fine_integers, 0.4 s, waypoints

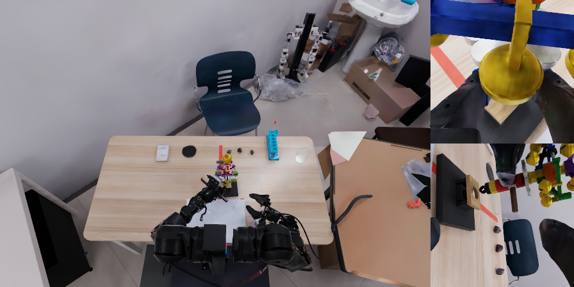R 252 -122 115, 56 82 -9, 31 -10 95, 80. L 355 -13 111, 71 -63 -32, -66 -75 0, 22. Camera -139 9 1249, 53 2 -85, 1 -100 -2
25163,-12230,11459,9742,19625,19753,7962,35516,-1341,11089,21145,-8049,15246,2191

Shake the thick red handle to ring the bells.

25169,-12239,11462,9743,19620,19750,8018,35698,-1411,10461,21143,-7891,15207,0
